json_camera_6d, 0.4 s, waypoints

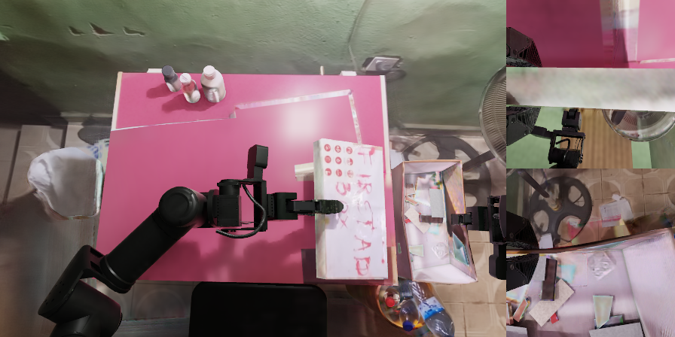R 553 139 927, 12 16 98, -99 -3 13, 5. L 184 90 777, 92 6 39, 39 -19 -90, 35. Camera 873, -1 -22 -98
{"right": {"position": [0.553, 0.139, 0.927], "rotation": [-0.047, 0.986, -0.160, -0.992, -0.026, 0.126], "gripper": 0.005}, "left": {"position": [0.184, 0.090, 0.777], "rotation": [-0.018, -0.981, 0.194, 0.392, -0.186, -0.901], "gripper": 0.035}}

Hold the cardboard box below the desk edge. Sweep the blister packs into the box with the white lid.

{"right": {"position": [0.553, 0.097, 0.773], "rotation": [-0.049, 0.987, -0.154, -0.991, -0.029, 0.128], "gripper": 0.000}, "left": {"position": [0.062, 0.080, 0.783], "rotation": [-0.027, -0.981, 0.194, 0.400, -0.188, -0.897], "gripper": 0.029}}
